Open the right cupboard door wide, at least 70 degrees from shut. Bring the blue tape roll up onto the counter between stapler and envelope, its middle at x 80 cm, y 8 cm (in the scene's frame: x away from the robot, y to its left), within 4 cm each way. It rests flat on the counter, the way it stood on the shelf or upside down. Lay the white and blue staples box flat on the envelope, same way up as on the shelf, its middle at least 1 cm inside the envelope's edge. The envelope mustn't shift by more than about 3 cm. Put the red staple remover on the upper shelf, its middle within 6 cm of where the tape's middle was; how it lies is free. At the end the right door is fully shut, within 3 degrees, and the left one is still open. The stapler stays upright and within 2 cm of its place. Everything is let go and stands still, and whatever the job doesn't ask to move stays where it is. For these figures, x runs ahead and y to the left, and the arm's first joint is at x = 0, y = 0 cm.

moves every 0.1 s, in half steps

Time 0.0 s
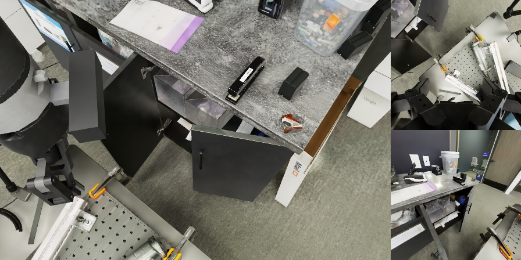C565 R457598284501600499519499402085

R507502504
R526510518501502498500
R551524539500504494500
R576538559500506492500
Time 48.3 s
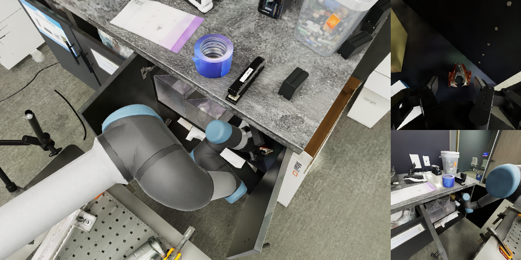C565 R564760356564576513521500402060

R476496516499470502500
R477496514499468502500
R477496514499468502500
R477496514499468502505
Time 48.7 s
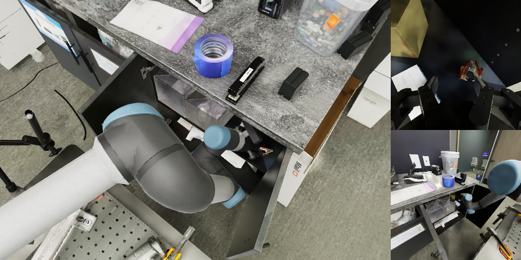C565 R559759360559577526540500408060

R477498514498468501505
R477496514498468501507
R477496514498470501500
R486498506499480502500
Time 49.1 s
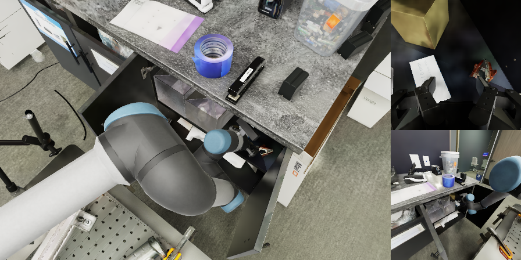C565 R554758363552578536557499418067

R488498507499482502500
R486498506499480502500
R485498508498480499500
R488500505498482499500
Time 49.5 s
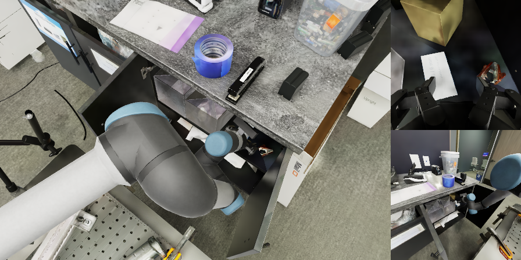C565 R551758365547578541567499425067

R488500505500482500500
R486500506499482502500
R489500503499486502500
R493500502498488501500
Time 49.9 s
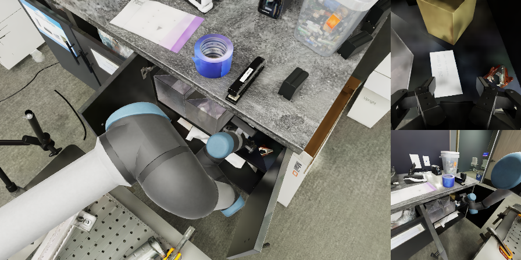C565 R549758366542578546574500433067

R493500502498488499500
R493500504498488499500
R491500501500488500500
R493500502499490502500
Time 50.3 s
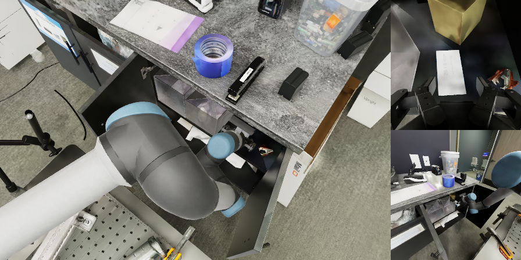C565 R547757368538579548579499439067

R494500500499492502500
R498502501499494502505
R499504502500494500505
R502504501500496500505
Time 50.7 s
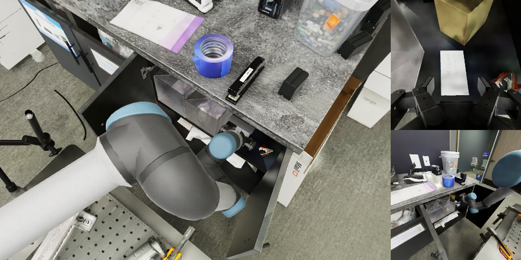C565 R546757369536579550581500442071

R501508498
R499510498499498502500
R500512500498496499500
R498514499
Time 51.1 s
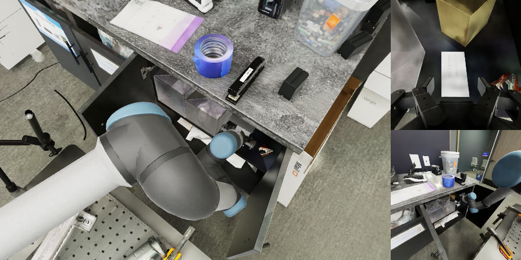C565 R547757369536579550582499443071

R498514499498496499500
R496514499
R494514500499496502500
R494516498
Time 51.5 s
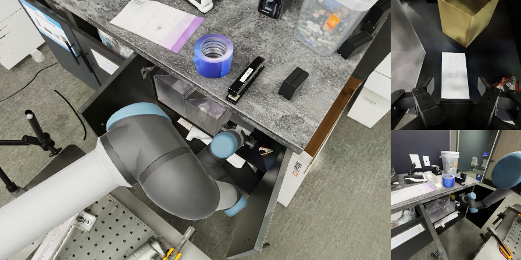C565 R547757370535579551583499445071

R494516498499496502500
R496516499
R495516496
R495514494
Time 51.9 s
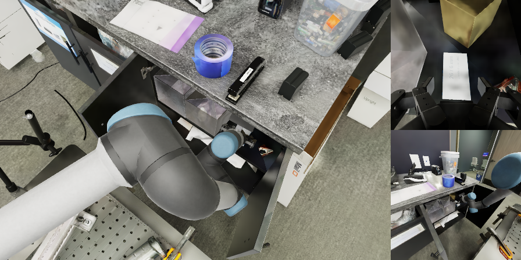C565 R546758371534579552584499446071

R495514494
R495514494
R495512494
R497508495
R499506498
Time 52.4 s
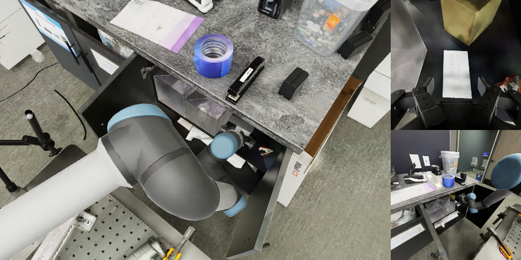C565 R546759370534579551584499446071

R501504498
hold
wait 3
R505510506
R509520511
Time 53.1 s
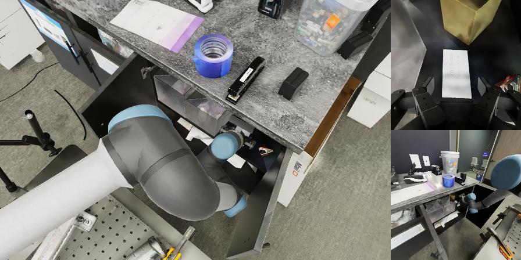C565 R546760371534579551584499446071

R510524514
R508524515
R507526517
R507528517
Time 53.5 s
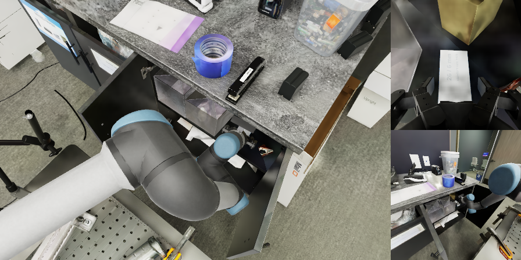C565 R549765373534579551584499446071

R505526516
R504524514
R504522514
R501518511
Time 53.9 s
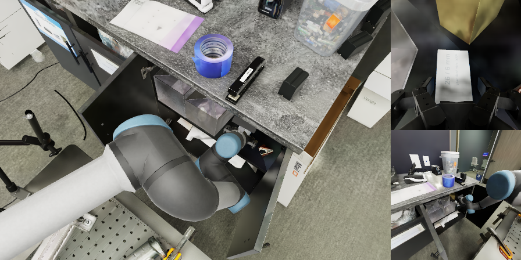C565 R550769375534579551584499446071

R498510508500500500460
R496504505500500500460
R496500505500500500460
R496500505500500500460
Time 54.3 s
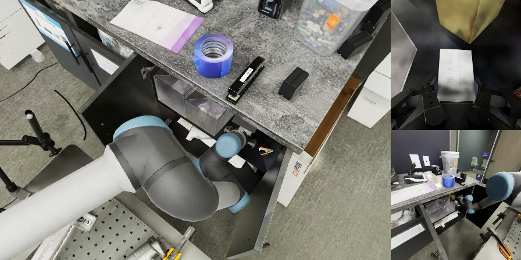C565 R550770375534579551584499446053

R495498503500500500460
R497496503500500500460
R498496501500500500460
R499496504
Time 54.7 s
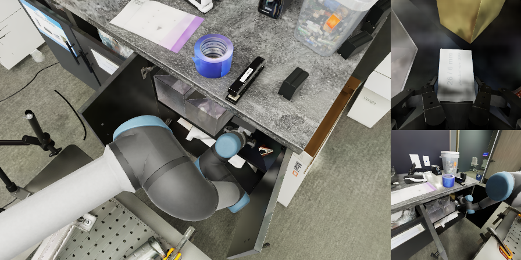C565 R550770375534579551584499446053

R499496502
R499496502
R499496504
R498486499
R495474496
R495470494
R497466495
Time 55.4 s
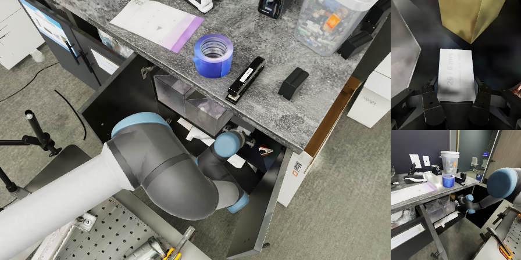C565 R549767374533579551584499446053

R500464494
R500460494
R502466494
R505478497
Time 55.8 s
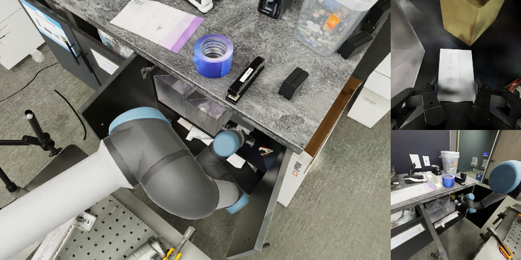C565 R547762373533580551584499446053

R506486500
R508490502
R506492502
R506492502
R506492502
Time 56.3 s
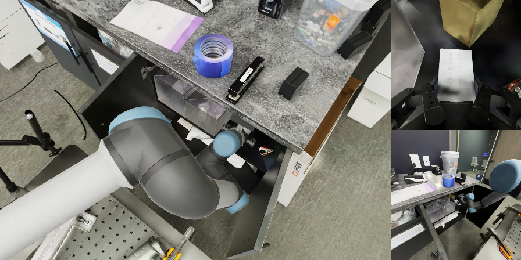C565 R548762373533579551584499446053

R504494501
R504496501
R502496501
R502498499
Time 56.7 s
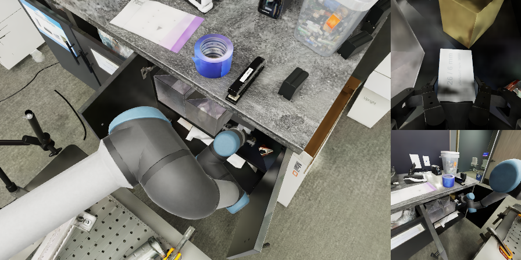C565 R548761373534579551584499446053

hold
hold
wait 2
R495496496498502501490
R483486487494504506490
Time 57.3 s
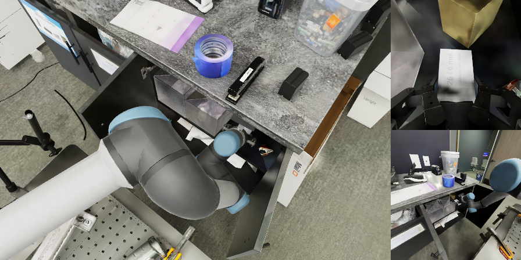C565 R548761372534580550584499445053

R461472469488506513490
R437456452482508519490
R416444433474512523490
R398434417472512525490
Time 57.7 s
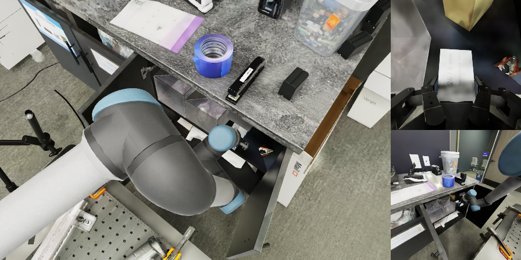C565 R536753362526589538580502440053

R381428403470512524490
R369426395470510524490
R369430393470510522490
R380440401473508519490
